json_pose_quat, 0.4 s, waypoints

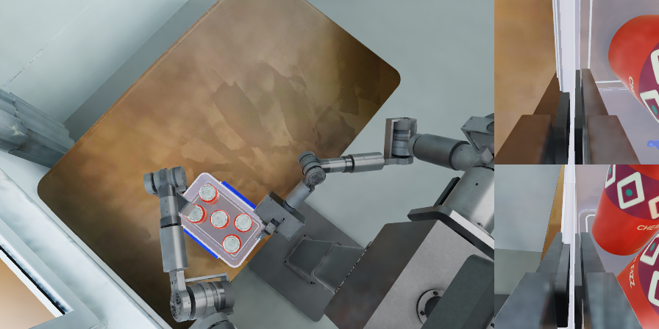R 303 86 96, 5 81 -58, 100 0 10, 2. L 594 162 93, -10 0 -99, -99 -1 10, 2. Camera 337 107 1316, 13 -15 -98, -78 -63 0
{"right": {"position": [0.303, 0.086, 0.096], "rotation": [0.293, -0.612, -0.645, -0.353], "gripper": 0.002}, "left": {"position": [0.594, 0.162, 0.093], "rotation": [0.037, 0.708, -0.704, -0.036], "gripper": 0.002}}

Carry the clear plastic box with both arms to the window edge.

{"right": {"position": [0.303, 0.086, 0.124], "rotation": [0.295, -0.611, -0.644, -0.354], "gripper": 0.000}, "left": {"position": [0.595, 0.162, 0.121], "rotation": [0.035, 0.713, -0.699, -0.035], "gripper": 0.000}}
